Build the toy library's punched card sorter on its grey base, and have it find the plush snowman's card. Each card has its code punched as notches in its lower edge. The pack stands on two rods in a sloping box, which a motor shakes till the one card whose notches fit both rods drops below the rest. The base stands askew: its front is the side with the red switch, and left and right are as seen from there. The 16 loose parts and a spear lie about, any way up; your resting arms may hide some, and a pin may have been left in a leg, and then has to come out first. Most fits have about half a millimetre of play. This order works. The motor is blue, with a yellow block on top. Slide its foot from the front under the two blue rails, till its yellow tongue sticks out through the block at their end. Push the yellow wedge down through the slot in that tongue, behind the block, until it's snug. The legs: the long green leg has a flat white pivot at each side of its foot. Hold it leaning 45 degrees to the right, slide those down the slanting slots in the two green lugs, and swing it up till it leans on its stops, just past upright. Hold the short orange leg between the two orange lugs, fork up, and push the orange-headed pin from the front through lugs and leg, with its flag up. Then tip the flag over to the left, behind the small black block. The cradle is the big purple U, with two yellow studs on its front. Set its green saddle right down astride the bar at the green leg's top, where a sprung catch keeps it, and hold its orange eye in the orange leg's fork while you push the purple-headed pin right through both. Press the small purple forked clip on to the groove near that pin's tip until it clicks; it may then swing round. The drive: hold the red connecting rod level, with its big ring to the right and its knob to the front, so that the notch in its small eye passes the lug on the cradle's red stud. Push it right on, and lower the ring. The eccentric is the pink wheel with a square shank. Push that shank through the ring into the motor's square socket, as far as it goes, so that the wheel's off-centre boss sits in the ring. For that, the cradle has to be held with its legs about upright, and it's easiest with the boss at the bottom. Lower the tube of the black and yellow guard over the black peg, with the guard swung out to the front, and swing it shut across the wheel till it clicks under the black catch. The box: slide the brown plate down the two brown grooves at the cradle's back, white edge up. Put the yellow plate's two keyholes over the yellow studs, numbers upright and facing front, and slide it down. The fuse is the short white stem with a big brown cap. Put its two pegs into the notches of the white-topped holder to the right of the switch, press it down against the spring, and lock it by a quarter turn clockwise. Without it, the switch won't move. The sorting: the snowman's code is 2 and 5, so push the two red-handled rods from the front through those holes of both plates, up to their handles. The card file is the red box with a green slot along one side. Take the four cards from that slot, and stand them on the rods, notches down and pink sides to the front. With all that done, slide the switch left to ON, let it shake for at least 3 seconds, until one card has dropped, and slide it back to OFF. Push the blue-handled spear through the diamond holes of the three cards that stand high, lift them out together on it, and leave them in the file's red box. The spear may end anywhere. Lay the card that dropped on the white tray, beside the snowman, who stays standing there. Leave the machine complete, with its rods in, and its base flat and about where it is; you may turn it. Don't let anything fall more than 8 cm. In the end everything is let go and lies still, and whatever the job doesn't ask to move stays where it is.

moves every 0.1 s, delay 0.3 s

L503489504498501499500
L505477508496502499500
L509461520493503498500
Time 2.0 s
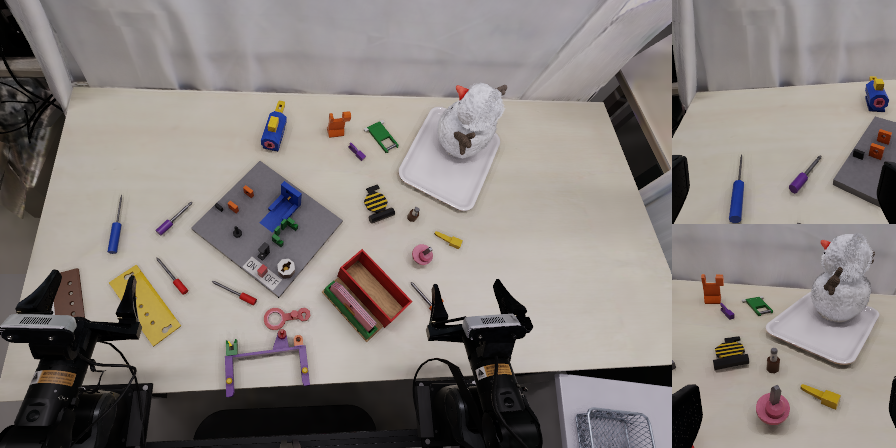C565 R574669302497529596599488507100 L426663297499522598600507499100

L513451529492504497500
L517450541491504497487
L519454548491504497487
L519467547491502497485
L517477544493501498491
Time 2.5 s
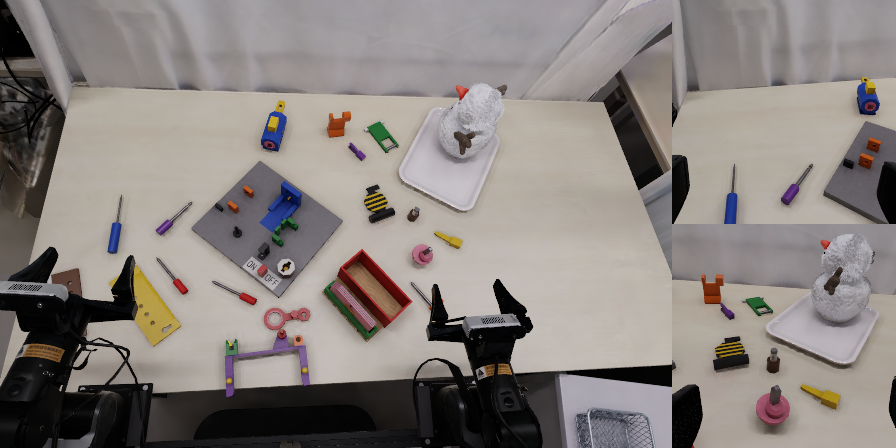C565 R574669302497529596599488507100 L430647308505532594600504494091

L516483541493500499500
L511489528496500499500
L512492528496501499490
L514495532495501499490
L517494539495502499495
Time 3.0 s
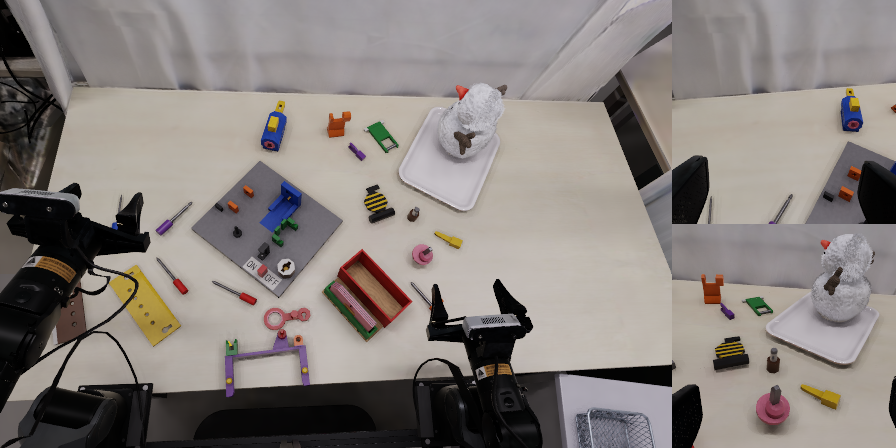C565 R574669302497529596599488507100 L436638323507541591600501492079

L514495529497501499500
L515499529497501499491
L517500532496501499491
L519501538496502499500
L515500528497501499500
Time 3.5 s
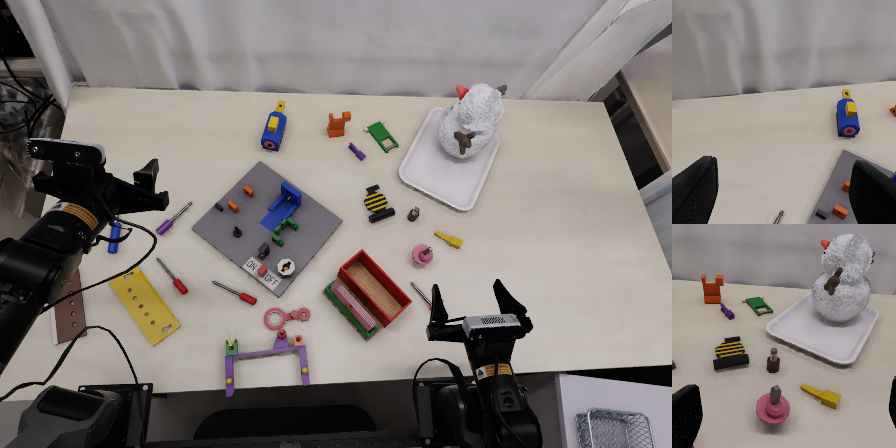C565 R574669302497529596599488507100 L441638337508548587599501490063

L516503528497501499492
L519506531497501499492
L521509536496501499500
L516507527497501500500
L516509526497501500492
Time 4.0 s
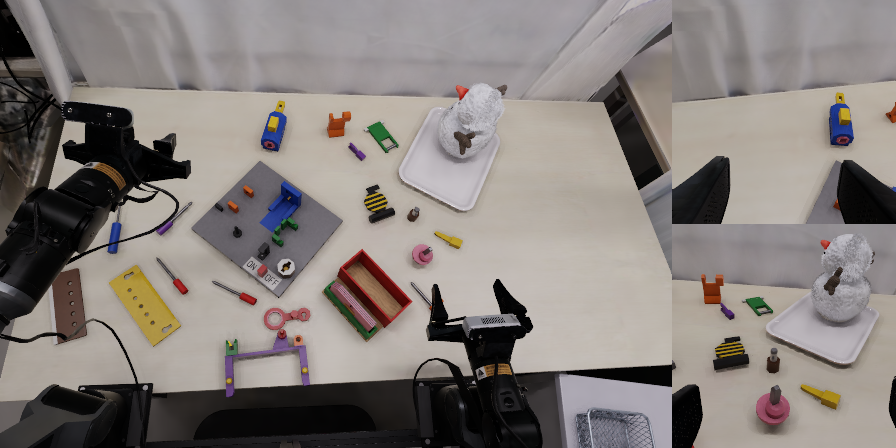C565 R574669302497529596599488507100 L448641350510553584599500488054

L519512528497501500492
L522515533496501500500
L516511524
L516512523498501500500
L519516525498501500500
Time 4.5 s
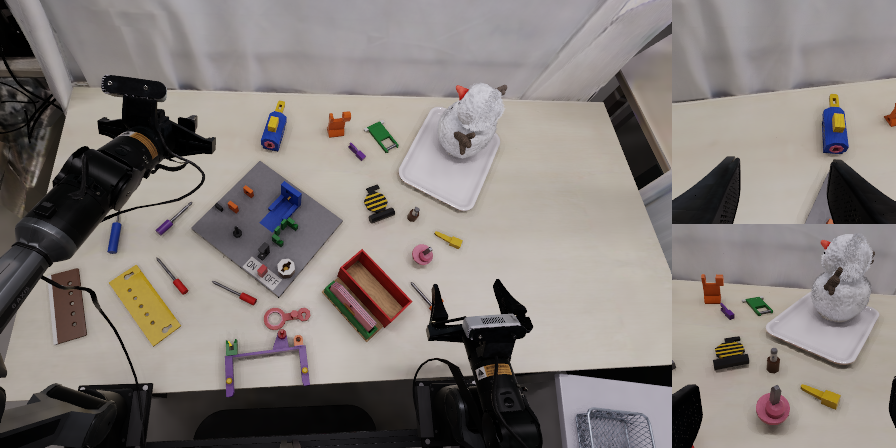C565 R574669302497529596599488507100 L455647363511557581599500487046

L523520529497501500500
L517514521
L517515520498500499500
L519518522498500499500
L522523526497501500500
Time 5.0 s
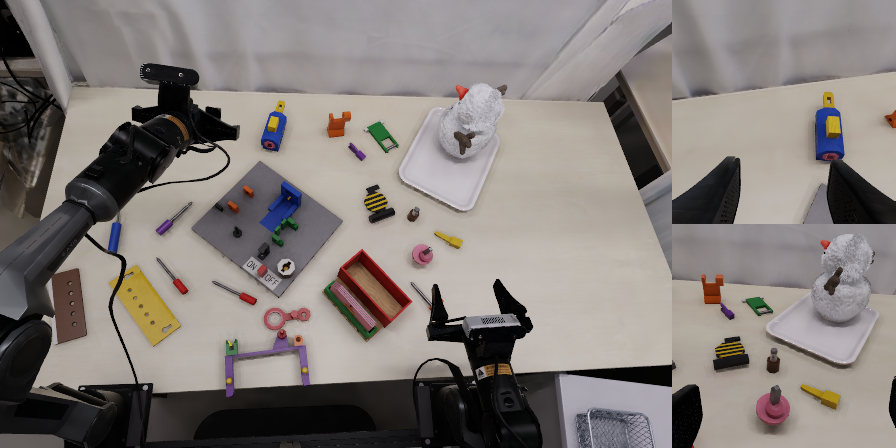C565 R574669302497529596599488507100 L461654371512561578599500486046

L517518519
L517519517498501500500
L519522518498500500500
L522527521497501500500
L517521515
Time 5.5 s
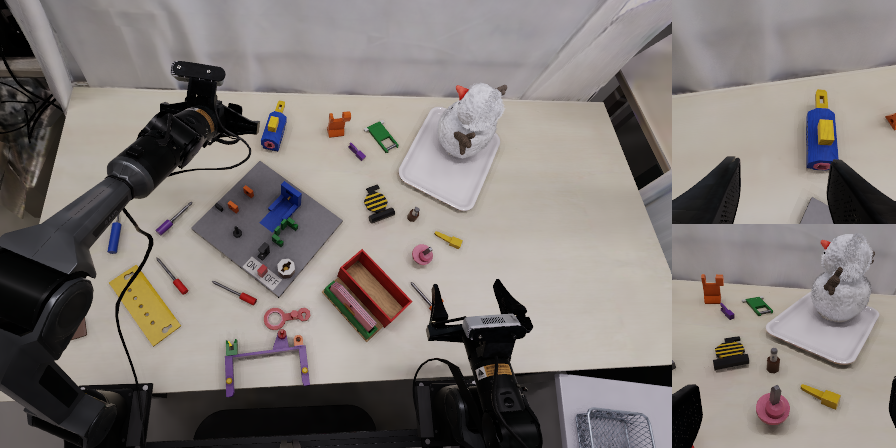C565 R574669302497529596599488507100 L467663380512564576599499485046

L516522514
L518525514498500500500
L522529517498500500500
L517521513
L515521510498501500500
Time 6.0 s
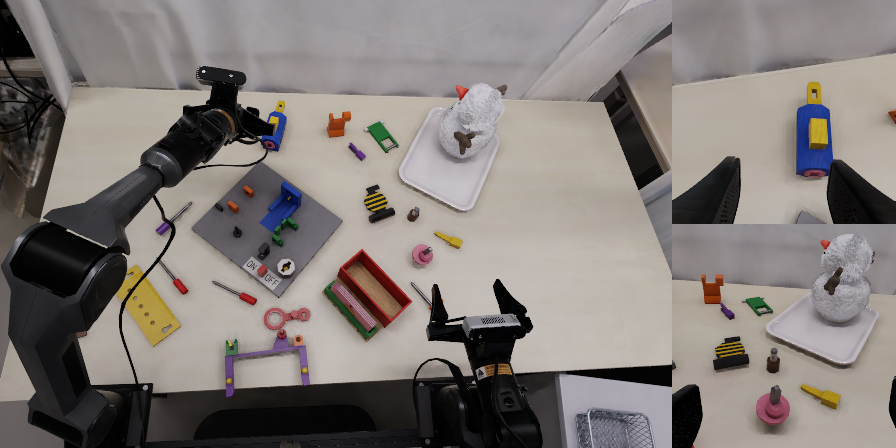C565 R574669302497529596599488507100 L473674387512567573599500484046

L514521510
L514521510
L514520507499500500500
L511512506
L510507505
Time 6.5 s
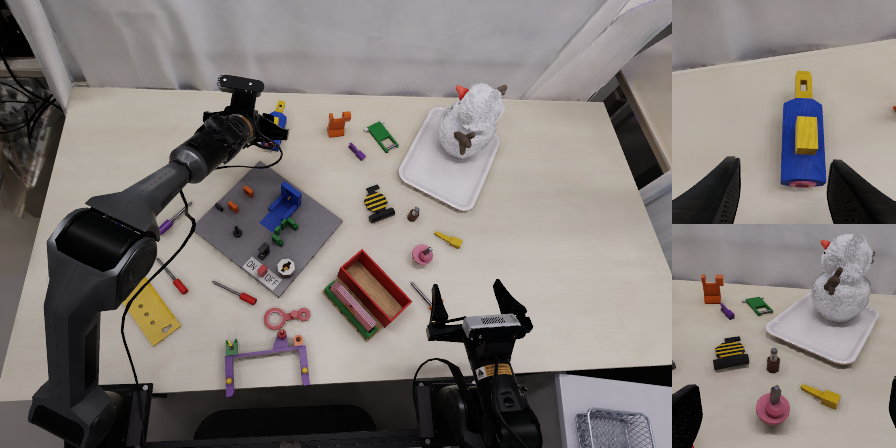C565 R574669302497529596599488507100 L479686391512570571599500483046

L508505505500500499500
L507506504
L507506504
L507506503
L507505503500501499500
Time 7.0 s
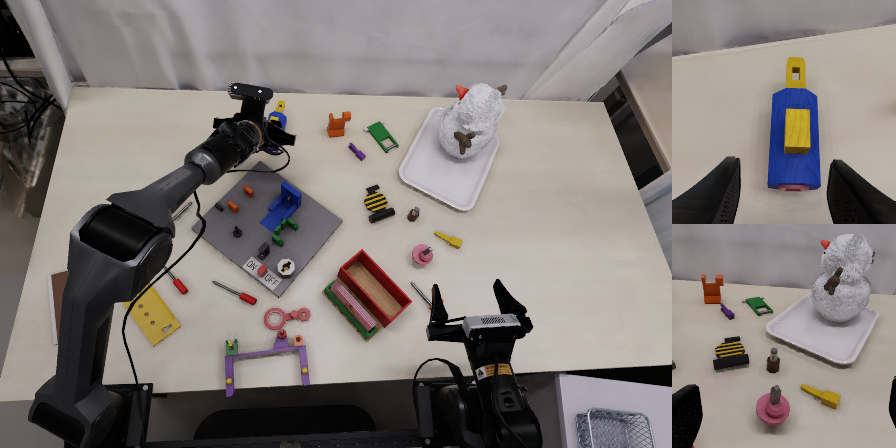C565 R574669302497529596599488507100 L482691393511570570599501483046

L507504503
L507502503
L506499502
L506497501
L505496501
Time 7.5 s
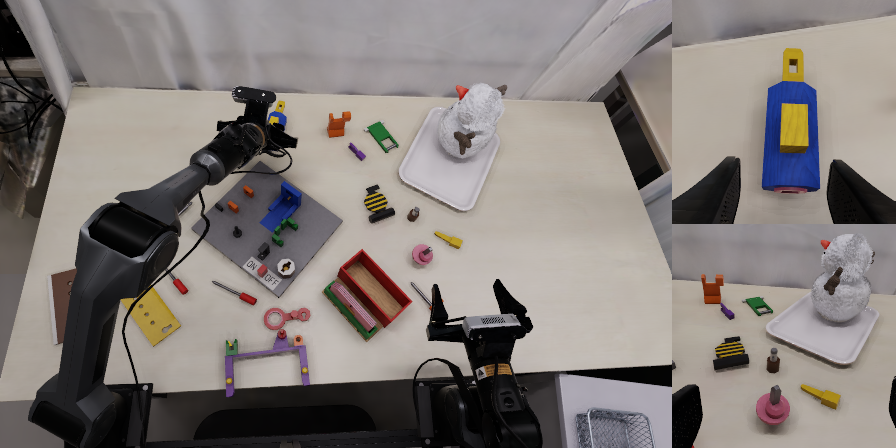C565 R574669302497529596599488507100 L483695394511571569599501483046

L505496501
L504496501
L504496501
L503497501
L502498501
hold
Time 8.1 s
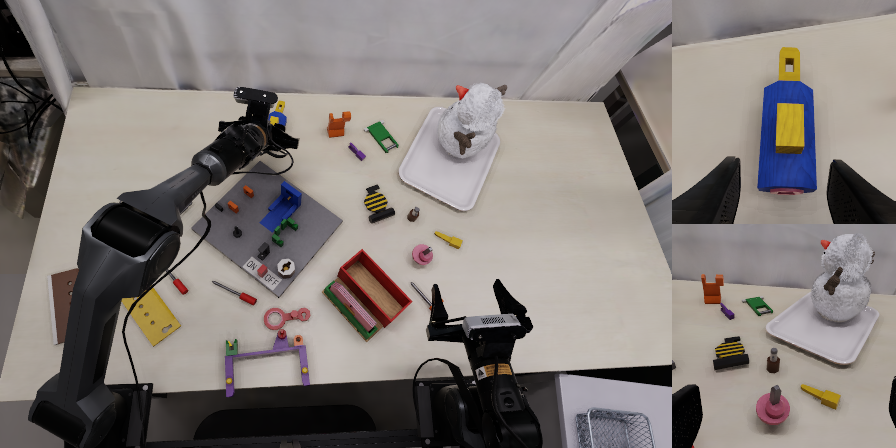C565 R574669302497529596599488507100 L484695394512571569598501482046

hold
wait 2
L500506507499499500500
L500511512
L498514513
L497515510
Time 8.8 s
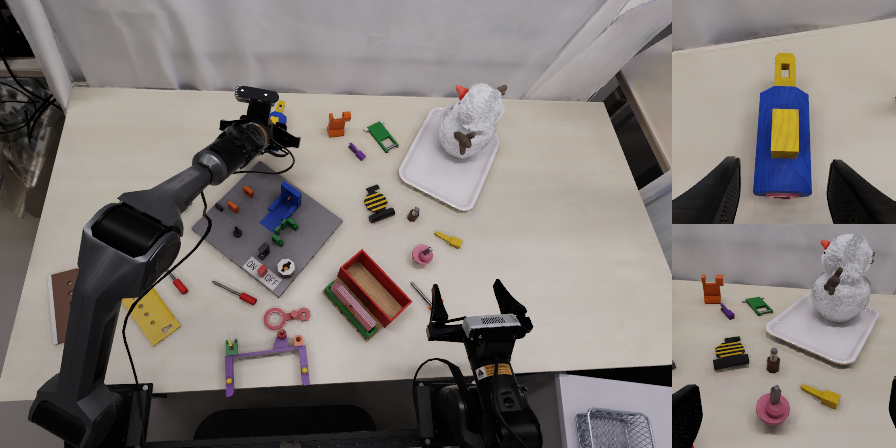C565 R574669302497529596599488507100 L485694395513570570598499482046

L496513509
L495510508
L494507507
L494507506
L494508506
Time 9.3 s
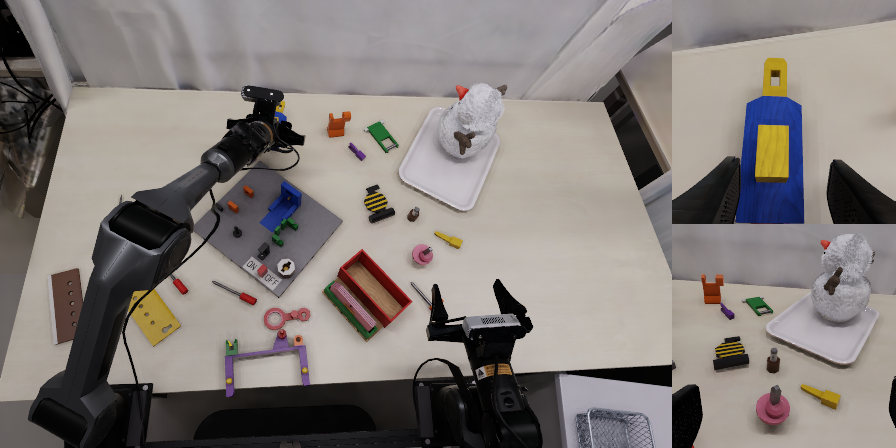C565 R574669302497529596599488507100 L487699399514570570598499482046

L494509507
L493508506
L493505503
L493503501
L493502501
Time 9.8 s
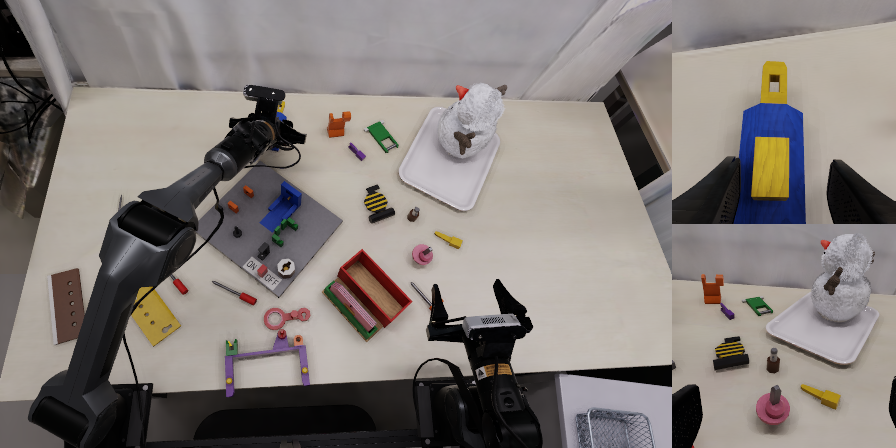C565 R574669302497529596599488507100 L487701401514570570598499482046

L493502501
L493502501
L494502500
L496502500
L498501500
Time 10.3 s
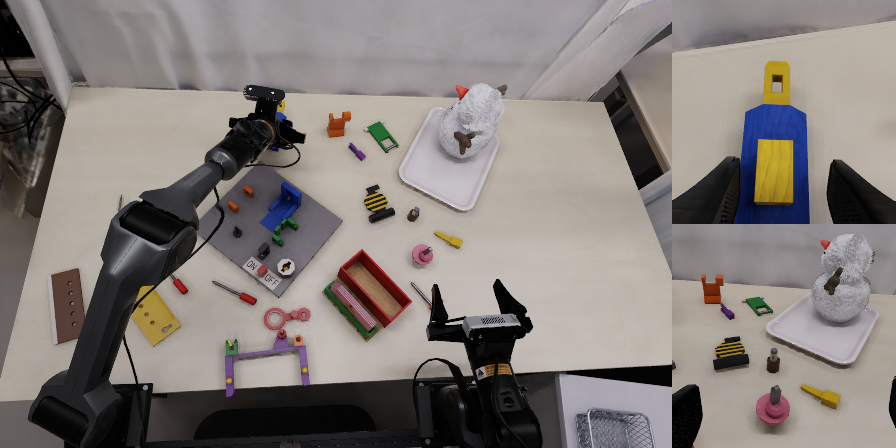C565 R574669302497529596599488507100 L487702402513571569598499482046

hold
hold
hold
L500501500500499500460
L500501500500499500460
L500500500500499500470
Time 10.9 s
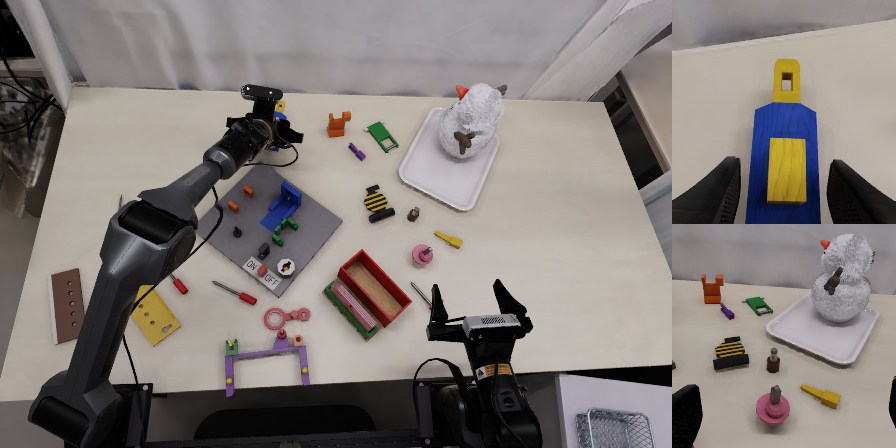C565 R574669302497529596599488507100 L486702402512571569598500483046

L501500500500500500483
L501500500500500500483
L501500500501500501483
hold
hold
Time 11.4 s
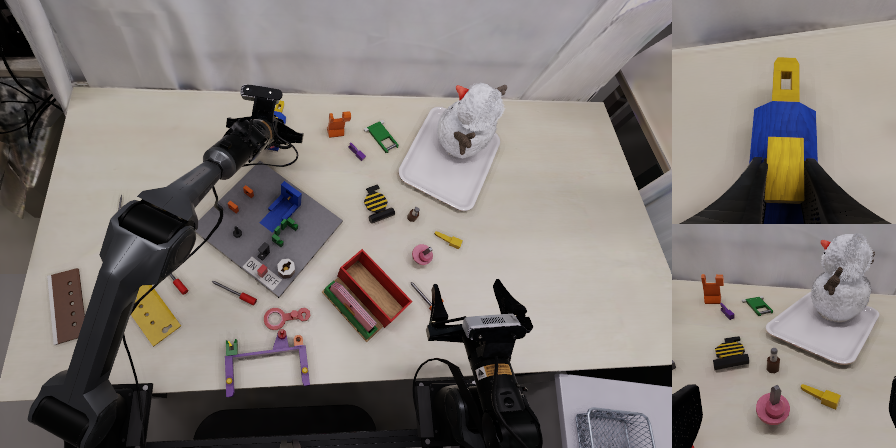C565 R574669302497529596599488507100 L485702402512571569599499483018

hold
hold
hold
L500488500499501500490
L500476500
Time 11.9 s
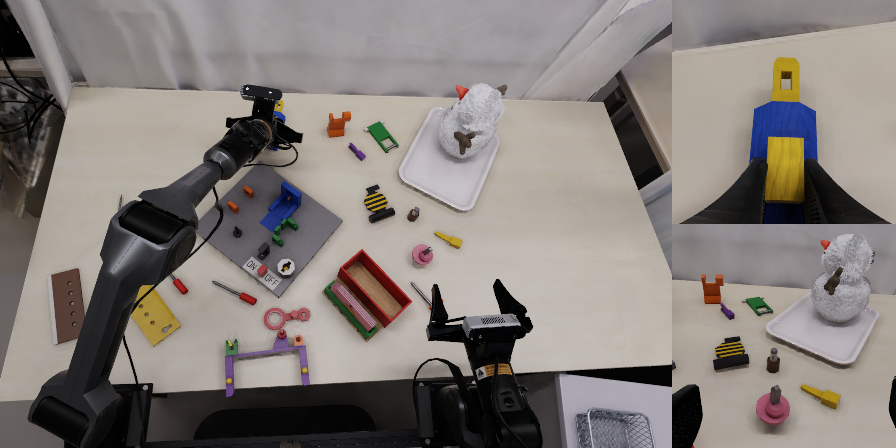C565 R574669302497529596599488507100 L485702402511571570599500484018

L505460488502504499490
L510445478505507498490
L512437466508510497490
L514437458511513497490
L513449456510512496490
L510460458509511496490
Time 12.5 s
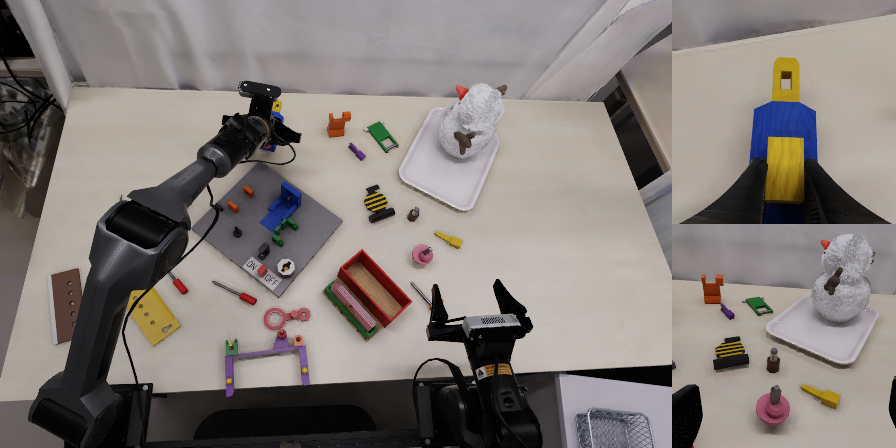C565 R574669302497529596599488507100 L485692395513572568598502479018

L506466461508510497490
L505474476507507498490
L504477475506507498490
L503479470506508498490
L502480461506509497490
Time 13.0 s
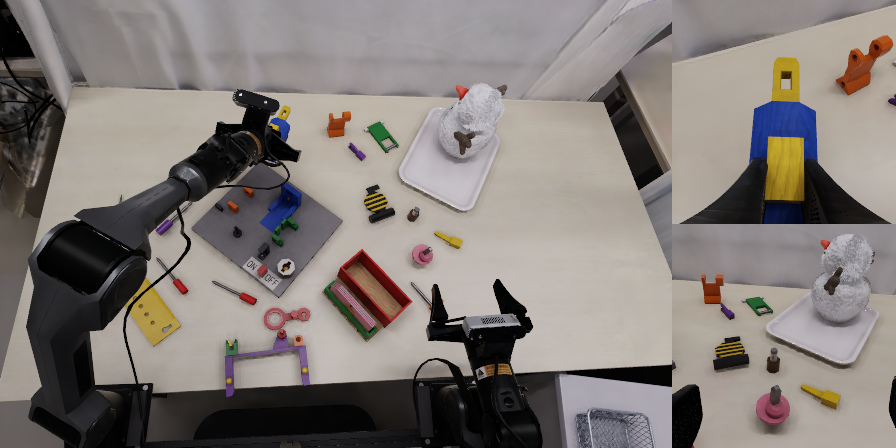C565 R574669302497529596599488507100 L487679377524567570594502466018

L503482473506507497490
L503488473505506497490
L501493470504507497490
L500497462503508497490
L502495474503506497490
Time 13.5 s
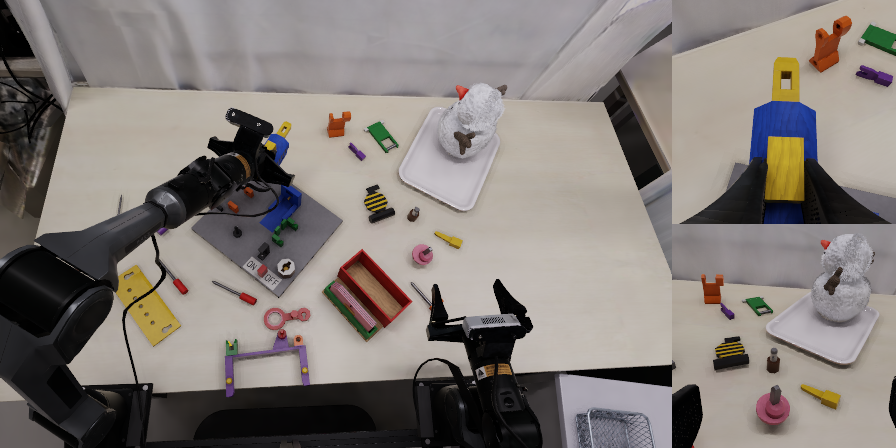C565 R574669302497529596599488507100 L486677363531565570590503457018

L502501477502506498490
L501508477501507499490
L499516472500508499490
L501510480500506498490
L502510484499505498490
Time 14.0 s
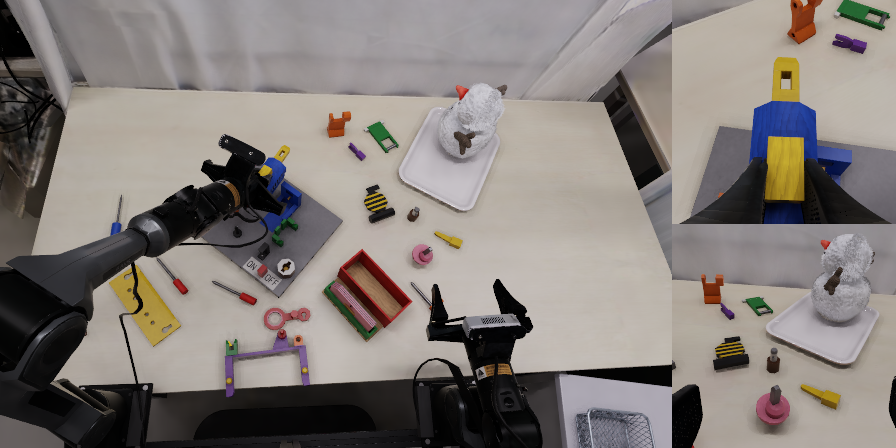C565 R574669302497529596599488507100 L484681352535566567587503451018

L502509486499504498490
L501510486499504498490
L500511488499503499490
L501506492
L502505494500502499490
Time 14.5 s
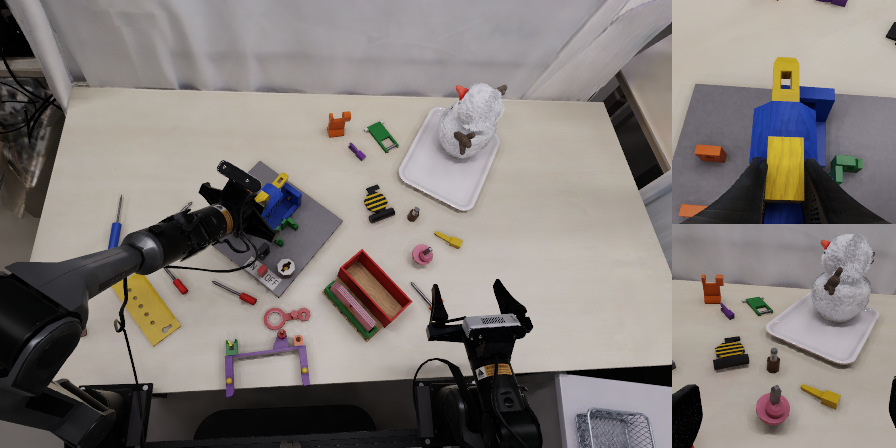C565 R574669302497529596599488507100 L483690343538570561584502446018

L502504495
L502504495500502498490
L502504495500502498490
L502504496500502499490
L502504496
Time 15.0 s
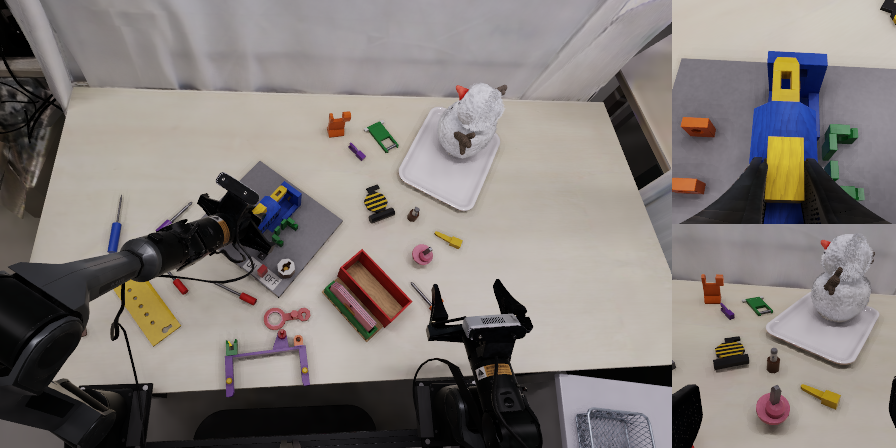C565 R574669302497529596599488507100 L482693340539571559583502444018

L502504496499501499490
L502501498
L503499499
L503498500
L502498500
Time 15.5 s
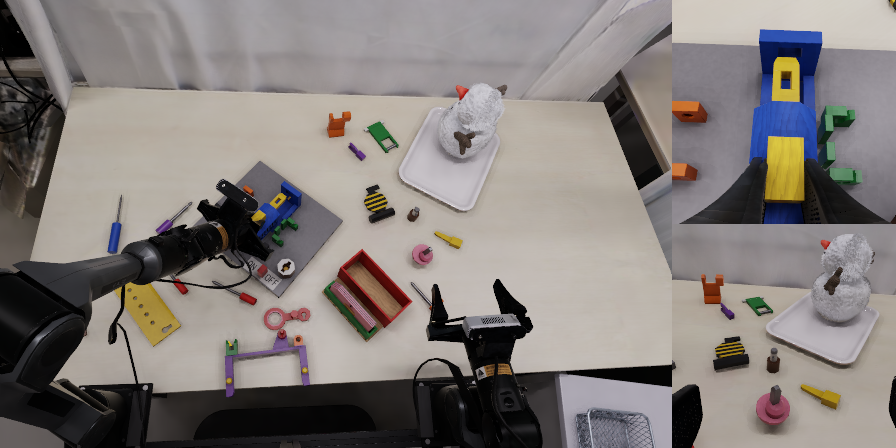C565 R574669302497529596599488507100 L482696338539573557582501442018

L502498500
L502498501
L502498501
L502498501
hold
hold
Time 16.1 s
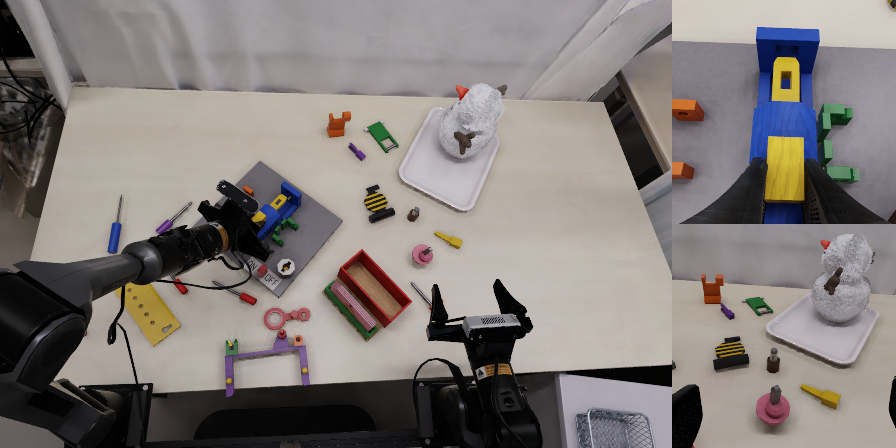C565 R574669302497529596599488507100 L482696338540572557581501442018

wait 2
L500503501
L501506502
L501505501
L501505501
L501506502
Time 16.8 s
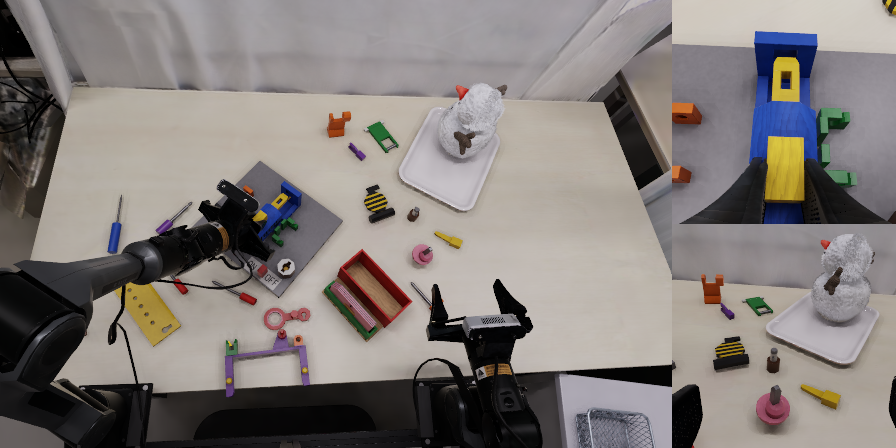C565 R574669302497529596599488507100 L482697338540572557582500442018

L501505502
L501503501
hold
hold
hold
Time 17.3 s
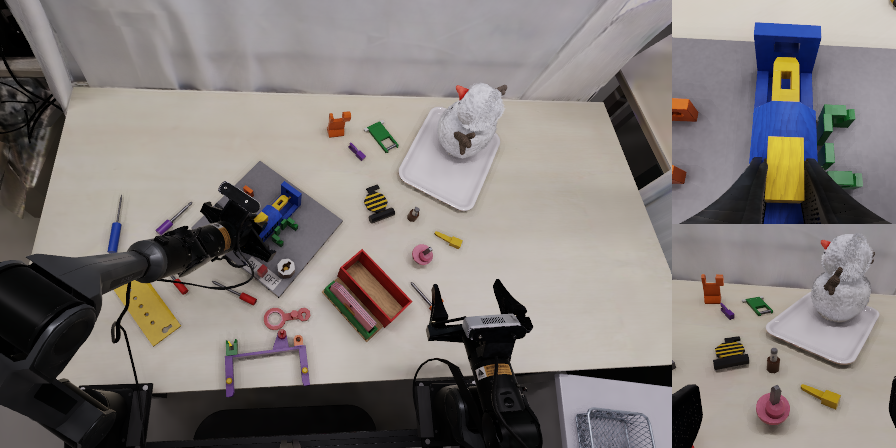C565 R574669302497529596599488507100 L483698338540572557582500442018

L501501502
L503502504
L504501505
L505501506
L505501507
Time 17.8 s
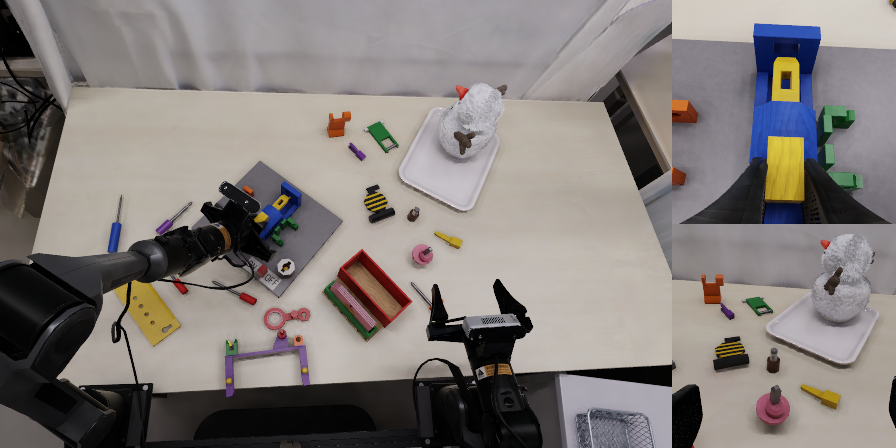C565 R574669302497529596599488507100 L483699339541572557581500442018

L506501507
L507501508
L508501511
L509501511
L508500511
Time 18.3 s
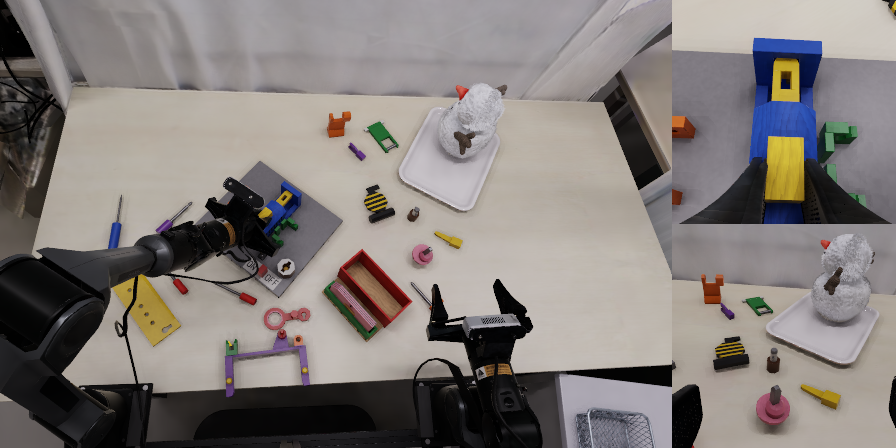C565 R574669302497529596599488507100 L485699342541571557582500442018

L506501508
L505501507
L505501506
L505501506
L505501506
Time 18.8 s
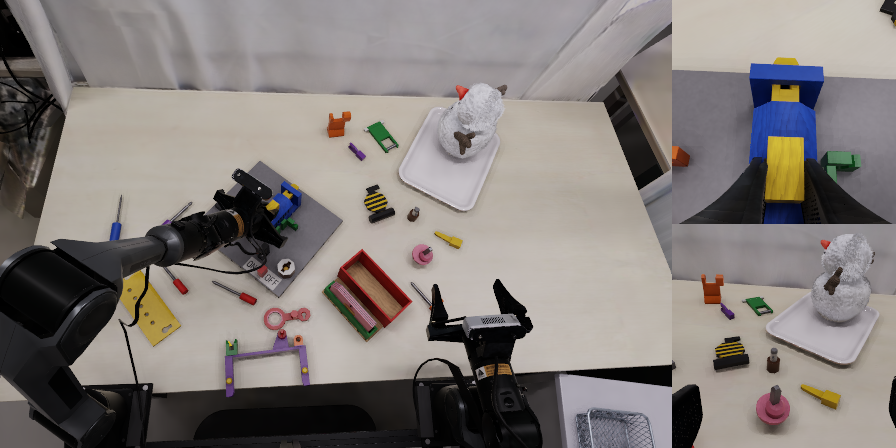C565 R574669302497529596599488507100 L489699346541571557581500442018

L504501506
L503501504
L501501502
L501501502
L501501502
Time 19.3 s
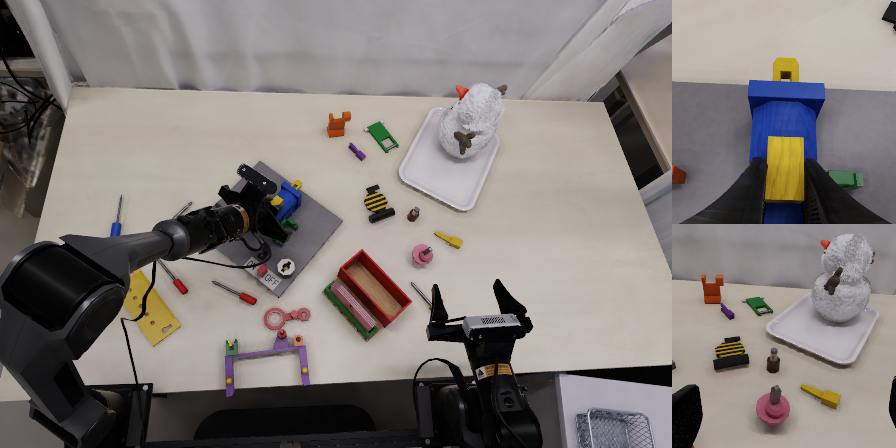C565 R574669302497529596599488507100 L490699348541571557581500442018

L501501502
L501501502
L501501502
L502501502
L501501502
L501501502
L501501502
L501501502
L501501502
L501501502500499501518
L501501502500499501518
L501501502500500501514
hold
L499502499
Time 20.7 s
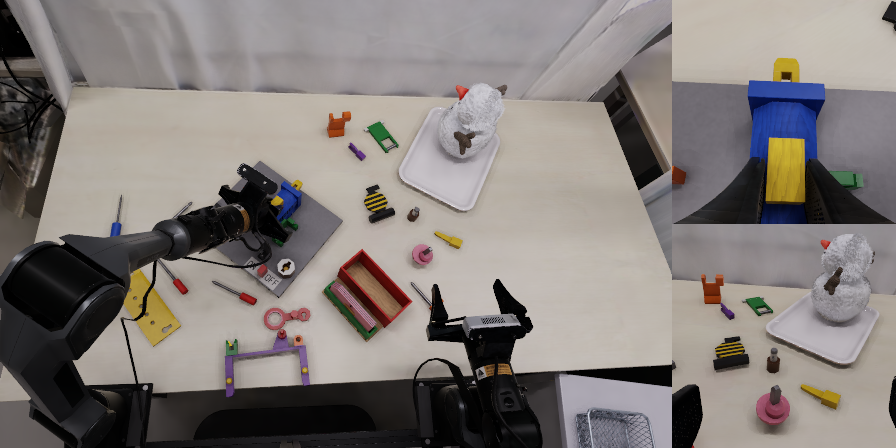C565 R574669302497529596599488507100 L490698349541571557582500442034

L499502499
hold
hold
hold
hold
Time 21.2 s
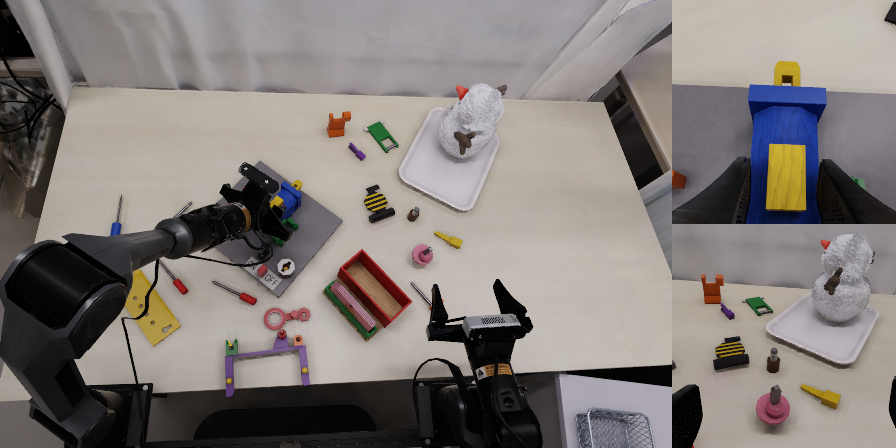C565 R574669302497529596599488507100 L490699349540572557582500442035

hold
R501499501498502503500 L494493495
R503499501495504506500 L489487490
R504497503492506511500 L484478485500499500500
R506495504489509514500 L481473483501498500500
R505495505489509515500 L477468491504495501500
R505496505490509514500 L474464498506493501500
R504497506490509513500 L472462502507492501500
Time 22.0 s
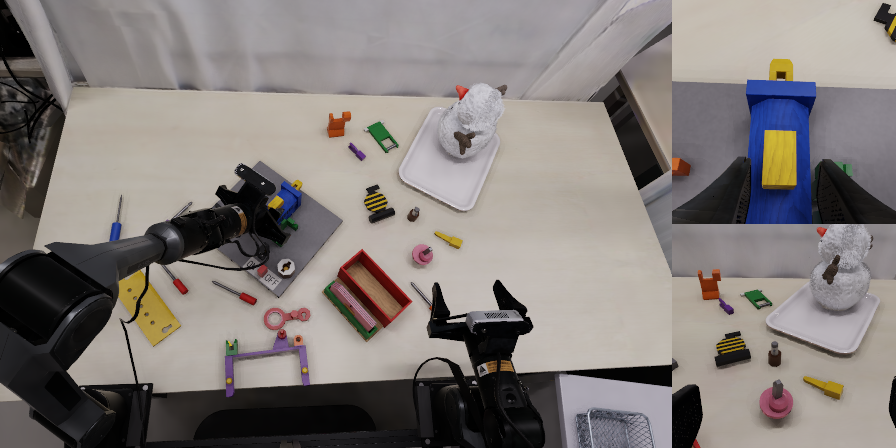C565 R574669302499536593600498502100 L488693345541571557581501442035

R505497506491509513493 L471462501507491501500
R504497507491509512493 L470463500507491501500
R504498507491509512500 L469464498507491502500
R503498505494507508500 L477477498504493501500
R503498506494507508494 L476478495503493501500
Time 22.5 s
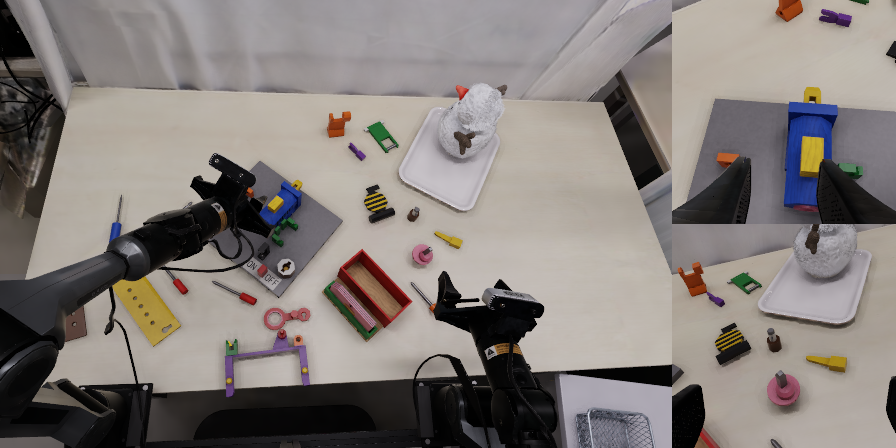C565 R576668305502550586598516488094 L478675345533564569587508451035

R504499507493508509494 L474475492503493501500
R504499508492509510500 L469470490504492501500
R504499506494507506500 L477479492503494501500
R504500506494507506492 L477481488502494500500
R504500508493508507492 L474480484502494500500
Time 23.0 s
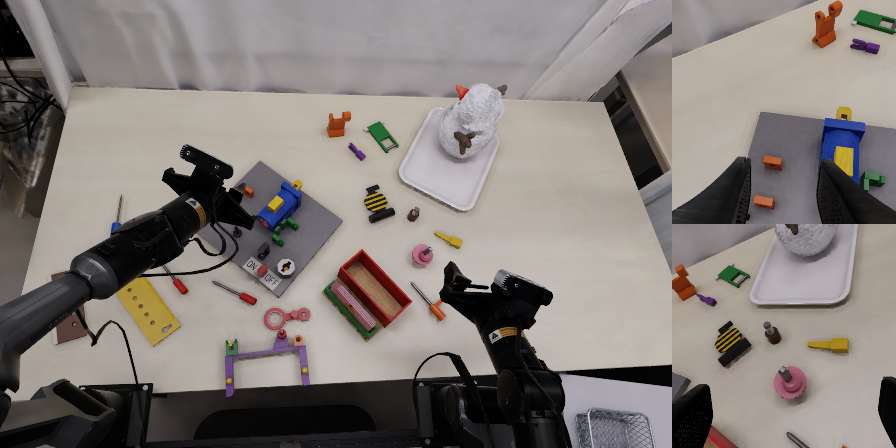C565 R577668307503558581593528476088 L470664343527560575590511459035

R505500509492509509500 L470475480502493500500
R503499507494506506500 L478483486501495500500
R503501507494506506493 L479485482500495499500
R504502509493508508493 L478484477500496498500
R505502510492510510500 L474481471500495498500
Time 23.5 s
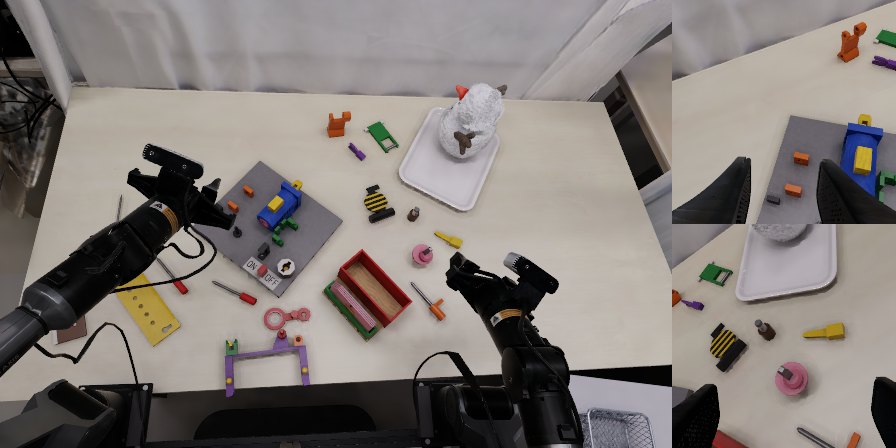C565 R579668310505566575586535463079 L461654337521557580593513467035

R504501507495507508500 L481488479500497499500
R503502508495508508493 L483491475499498499500
R504503509494509508493 L483491470499499498500
R505504511492510509500 L481489463498500497500
R505503508494507506500 L487493474
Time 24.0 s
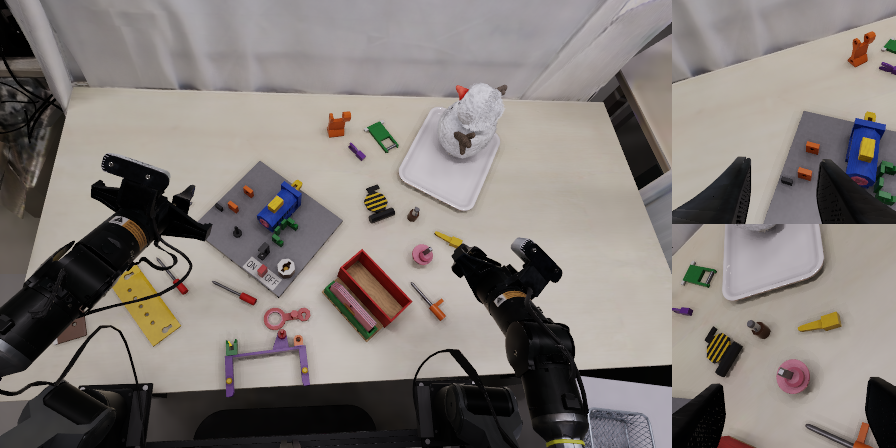C565 R580669313504573568577541451070 L454647327519555581595511471035

R505504508494508507494 L491496471498502498500
R505505510493510509494 L492496466499503497500
R505506511493511510500 L492496463499504497500
R506508513491513511493 L495498463499505497500
R507510515490515513493 L498499464499506497500
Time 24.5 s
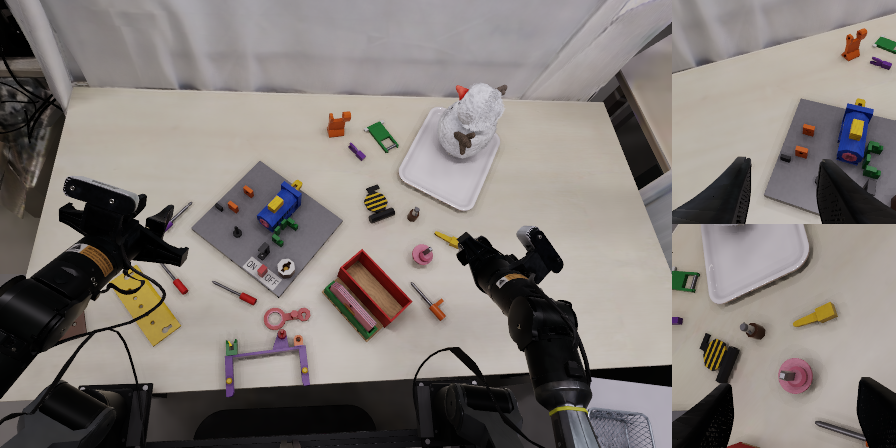C565 R581671316504579561568543440063 L450643316522555580595507469035

R509513517488518514491 L499501475499505498500
R509515517488519515494 L500502487499503499500
R509516516488519515490 L501503495
R509517516489518514492 L500503498
R509519516488519514500 L499503499
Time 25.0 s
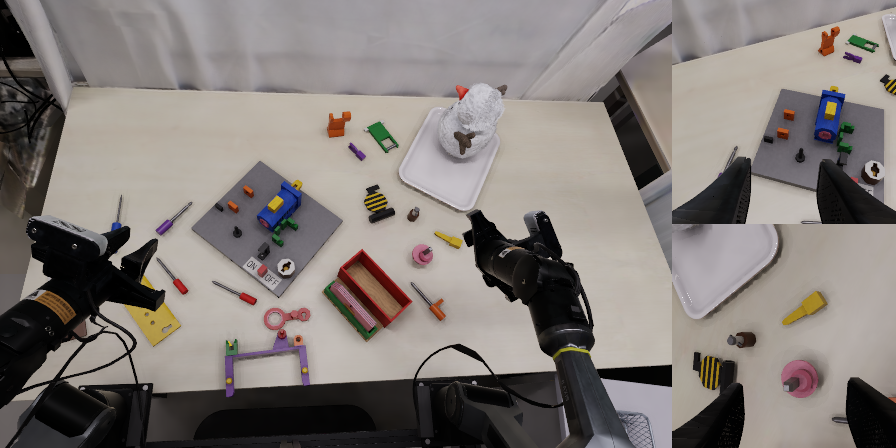C565 R584676322502588547545542421051 L449640303530554579593503463035

R509520516488519514500 L499503499
R510522515488520513500
R510523514488519513500
R510525513488520513500
R509526512488520513500
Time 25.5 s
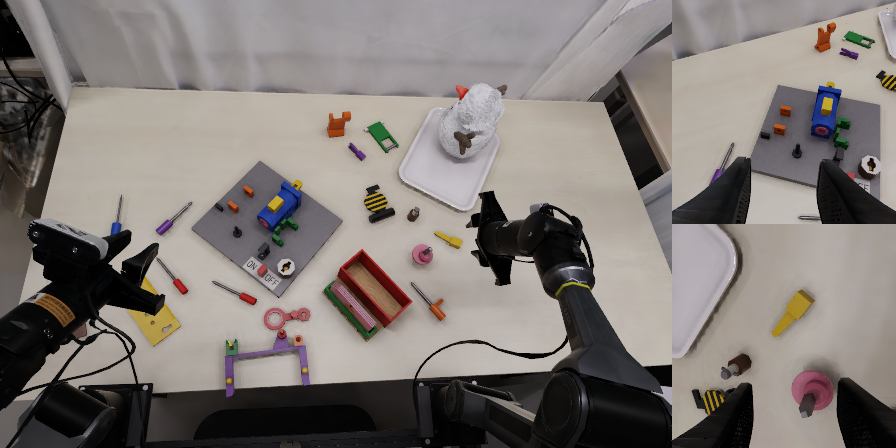C565 R588684329495594533515533407044 L449641303530555578593503463035

R509527511487520513500
R508526509488519512500
R506519505491514509500
R504516503492511507500
R504514503493510506500
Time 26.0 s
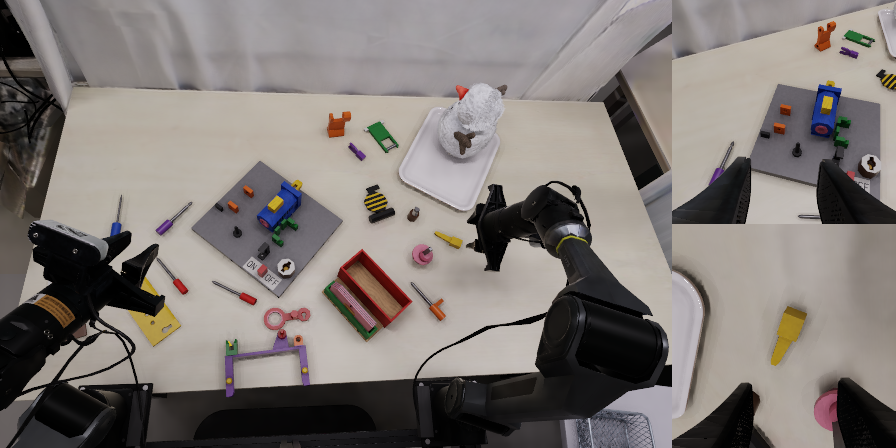C565 R592695335486597518483516403044 L449641303530555578593503463035

R504514503494509506500
R503512502494508505500
R502509501496506504500
R502508500496506504500
R502508500496505504500
